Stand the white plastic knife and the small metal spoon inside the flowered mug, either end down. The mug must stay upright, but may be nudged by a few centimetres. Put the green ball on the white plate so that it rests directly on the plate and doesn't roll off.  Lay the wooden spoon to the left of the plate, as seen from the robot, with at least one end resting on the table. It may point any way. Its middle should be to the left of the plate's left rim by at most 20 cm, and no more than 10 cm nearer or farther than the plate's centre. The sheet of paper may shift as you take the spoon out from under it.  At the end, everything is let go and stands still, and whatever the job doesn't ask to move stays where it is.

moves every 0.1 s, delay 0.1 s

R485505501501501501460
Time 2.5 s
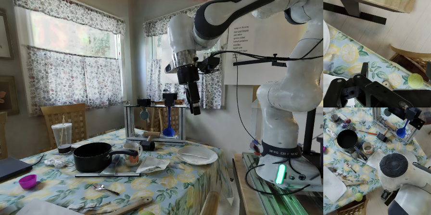C509 R530531387517597485493486401089e635434396

R471511502502502501460
R450525502503504506460
R434538502505507509460
R426550501507509512464
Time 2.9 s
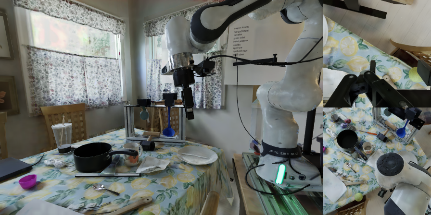C509 R523535387512598485492486401063e629434396

R425556502507511513473
R424558501507511514481
R423557501507512515490
R423557501508512515500
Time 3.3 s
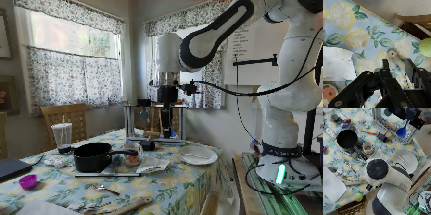C509 R502551387495600491484491402031e611433397

R422556499507511516500
R421557498507511516500
R420557497506511516500
R422557498506511515500
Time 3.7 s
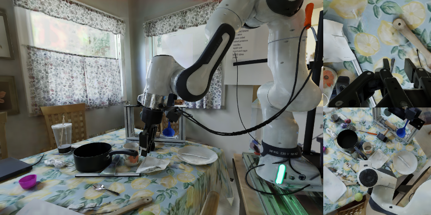C509 R484565387480598501476496403030e592436398

R423556498507510515500
R432551498507508513500
R439546497506507511500
R456537497505505508500
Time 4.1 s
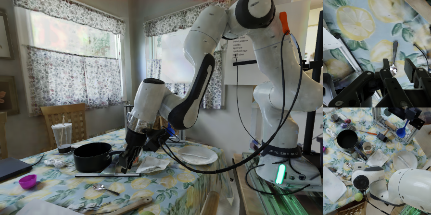C509 R463583387465593511466499406030e569448396

R470530499503503505500
R481518500502502503500
R487508501501501503500
R490500502
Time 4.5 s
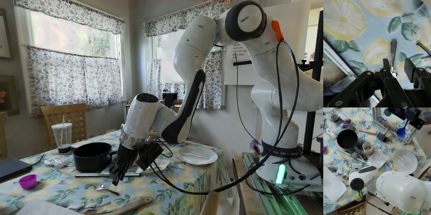C509 R456593387463592515463500407030e559456390

R492497502
R494497501
R495498500
R496499500
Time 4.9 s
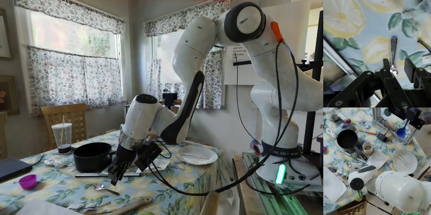C509 R454593387462591516462500407030e559456390

R497500500
R498501500
hold
hold
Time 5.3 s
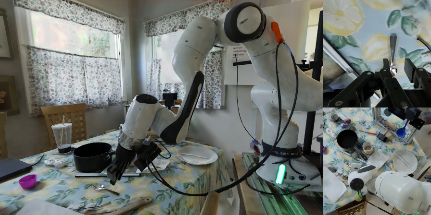C509 R453592387461591516462500407030e558457389

hold
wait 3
R497505500500499500500
R494511501500498500500
R492518501
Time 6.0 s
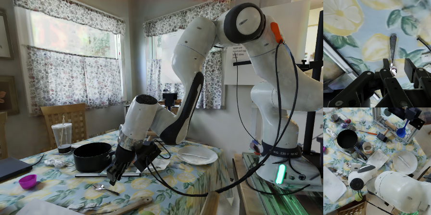C509 R453593387460590516463500407030e558457389

R490523502500497500500
R492526502
R494527501
R496522501
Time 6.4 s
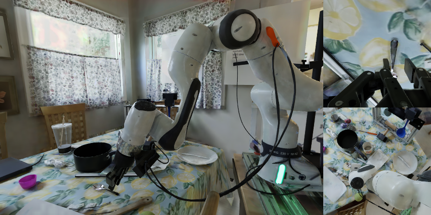C509 R451599387460591515464500407030e554461388

R497517499
R498511499
R500507499
R501505500
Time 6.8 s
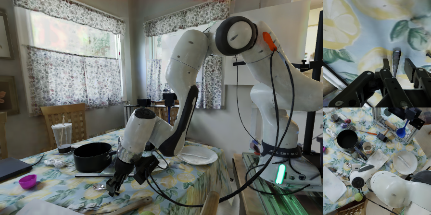C509 R451605387460591515465500406030e551465387

R501504501
R501504501
R501504501
R501504501
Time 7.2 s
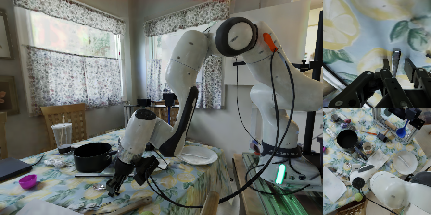C509 R451605387460590515465500406030e551466386

R501504501
R502504501
R502504500
R502504500
R501504501
R502504500500501499469
R502504500500501499469
R502504500500501499472
R502505500500501499481
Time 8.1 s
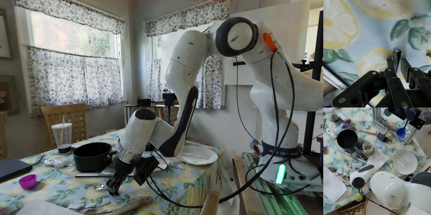C509 R451605387459590515465499406015e551466386

R503505500501500498489
R503505500501500498489
R503505500501500498489
R503505500
R503505500
R503505500
R503505500
R502503500
R501502500
R501500500
R501498500
R505484504500498496490
R508471509499495494490
R511455518498489490490
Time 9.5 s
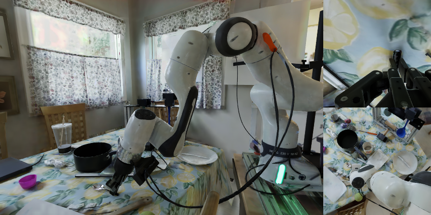C509 R451604387460591514465499406011e552465388

R514441527497485488490
R516431536497480486490
R519428539498477485490
R522429541499472483490
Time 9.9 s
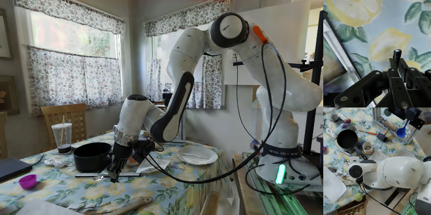C509 R450593395469595506476499403011e556459405

R524432541499469481490
R522436542499467479490
R519438543499465478490
R515443544501465478490
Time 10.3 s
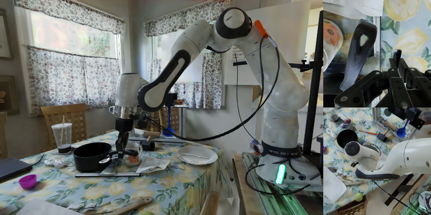C509 R455577411487599501503501400011e565453418

R513447543501464478490
R511453543503465478490
R508459544505465478490
R505465547508465478490
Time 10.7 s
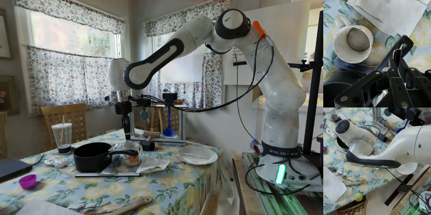C509 R460563427510599506535502406011e565453421

R503469548510465478490
R501473544512466479490
R500475541513466479490
R499480535514466480490
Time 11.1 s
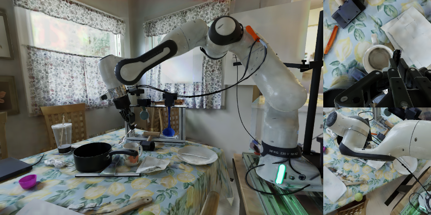C509 R462556444526594524563503422011e560459422

R499484531515467481490
R496497521516467484490
R494508513516467485490
R495529503513471489490
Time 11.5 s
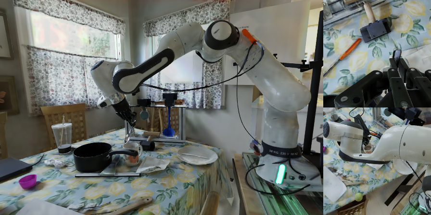C509 R461556454528582549584503446011e555463419

R495546496510474492490
R498550495505481495490
R500547496502486497490
R502533496500492498490
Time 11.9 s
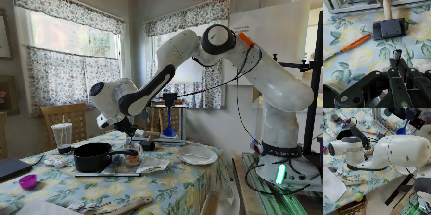C509 R459572454521574564595501467011e551467417

R503521496498496499490
R502506496
R500495497
R500492496
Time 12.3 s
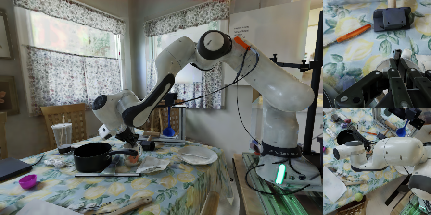C509 R459582454520574565596499471011e548471417

R500492496
R500492496
R500492496
R501492496
R502492497
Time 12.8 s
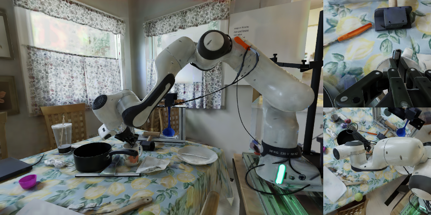C509 R459582454519574564596500471011e549471417

R504492497
R505494498
R505497498
R504499499
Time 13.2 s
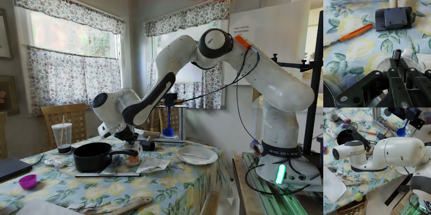C509 R459580453518574564596501472011e549470417

R502500500
hold
hold
hold
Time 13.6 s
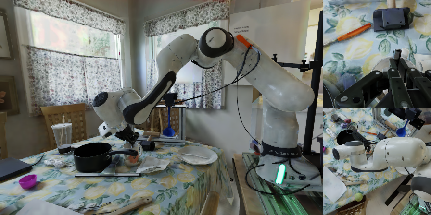C509 R460580453519575564596500472011e550469417

hold
hold
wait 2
R499501500500500500517
R499501500500500500517
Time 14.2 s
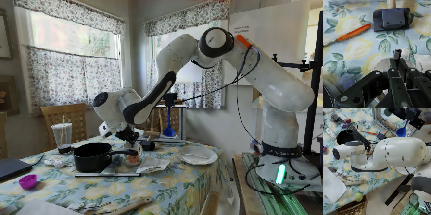C509 R460580453519575564596499472011e550469417

R499501500500500500517
R499501500500500500509
hold
hold
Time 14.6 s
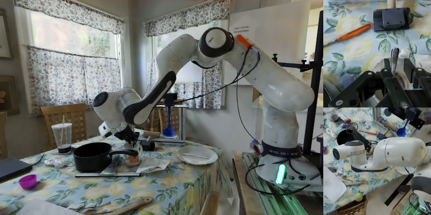C509 R460580453519575564596499472028e550469417

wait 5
R502491494500503500500
R505482488500505500500
R517478486498512500500
R530475486498517500500
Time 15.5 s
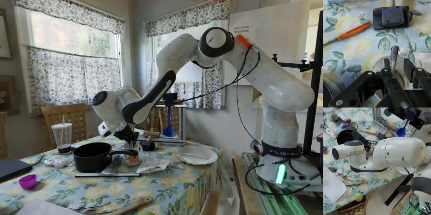C509 R460579451520576562595499470028e550468416

R547481490497526502500
R559488494497533503500
R569497500497537504500
R574502505497539504500
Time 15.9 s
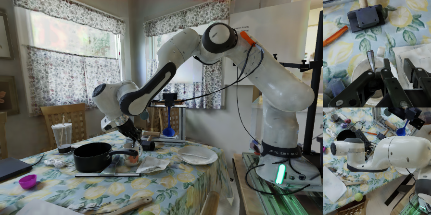C509 R469575447532580551586498449028e553465417

R575505509498540505500
R575505509499540505500
R573507509499540506500
R572508508500540507500
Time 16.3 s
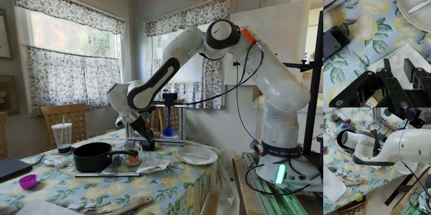C509 R486578450545583534563497423028e558460421

R572508508501540507500
R572507507501540507500
R572507506502540507500
R572506506502540507500
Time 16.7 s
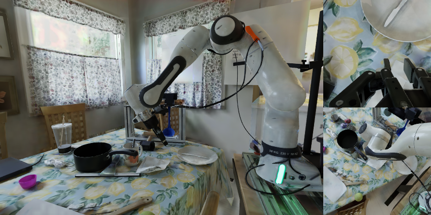C509 R506583454549587509523497403028e567453426

R571506505503539506500
R569506504504537506500
R561507501504533505500
R554508499504529504500
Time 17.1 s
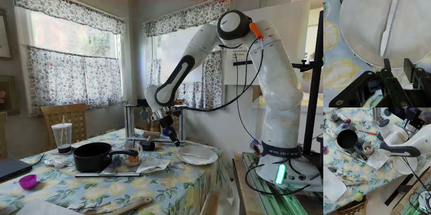C509 R524587458543590491486497401028e577448427

R541511496504522502500
R531514495503515500500
R519510493502509499500
R512505492502506498500
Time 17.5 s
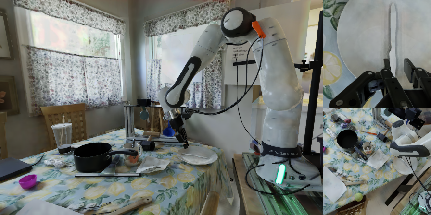C509 R535591460537592485466498406028e582445428

R507501493502504498500
R506500494501503499500
R506500494501503499500
R506500494501503499500
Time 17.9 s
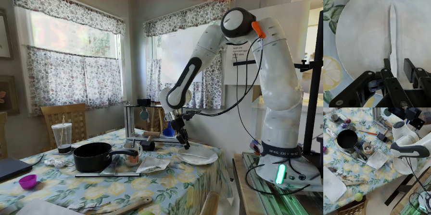C509 R535592460537592485464499407028e582445428

R506499495
R504498496
R502497498
R501497499
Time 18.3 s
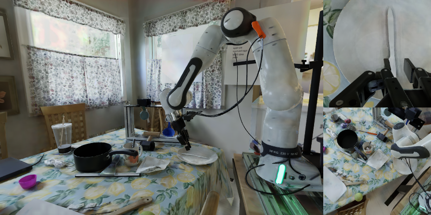C509 R537593458538591484462500407028e582445428

R501498500
hold
hold
hold
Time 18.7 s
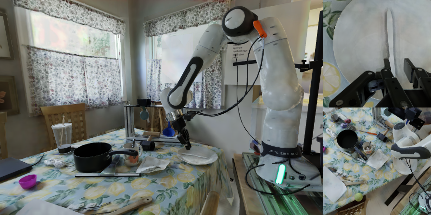C509 R537592458537591484462500408028e583444427

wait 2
R501507502501498500500
R502513502501497500500
R503519502501496499500
R503524502501496499500
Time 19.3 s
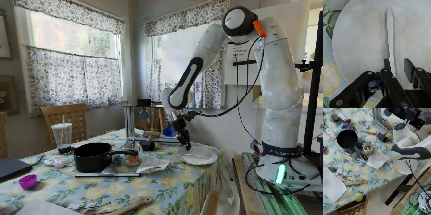C509 R537593458537592485462500407028e583444427

R501528503501497498500
R500530504501498498500
R499527505
R497523507
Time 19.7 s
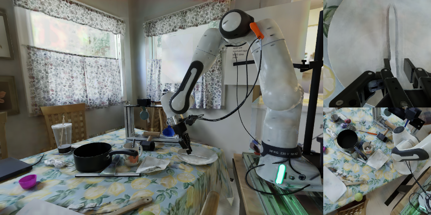C509 R538598457537592486464500407028e581446429

R497517508
R496512508
R496507508
R497505507
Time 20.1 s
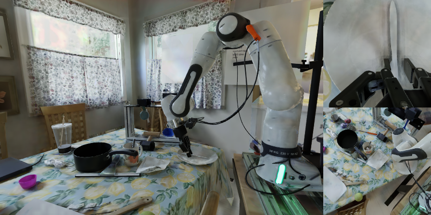C509 R538602457537592486464500407028e579448431

R498502505500499498472
R499500503500499498472
R499500503500499498475
R499500503500499498484
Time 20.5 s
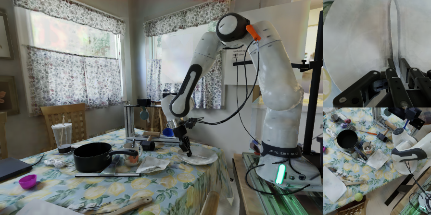C509 R538602457537592486464500407014e579448431

R499500503500499498489
R499500503500499498489
R499500503500499498489
R500500503
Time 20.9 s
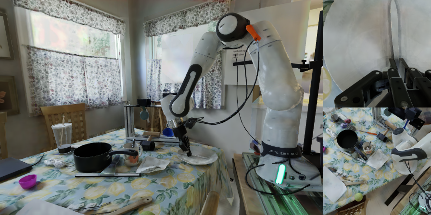C509 R538602457537592486464500407012e579448431

R500501502
R500502501
R501503501
R501502501
